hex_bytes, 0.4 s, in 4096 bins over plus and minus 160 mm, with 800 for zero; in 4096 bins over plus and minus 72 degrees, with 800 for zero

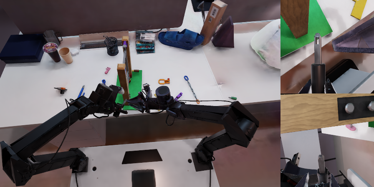R -63 708 382, -94 26 21, 24 96 -11, 23. L -111 717 353, 42 84 34, 86 -25 -44, 15. Camera 863, -2 85 52, 100 2 0

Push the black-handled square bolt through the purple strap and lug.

8098108D97E97FD7F4BB2800800800800800800FFF
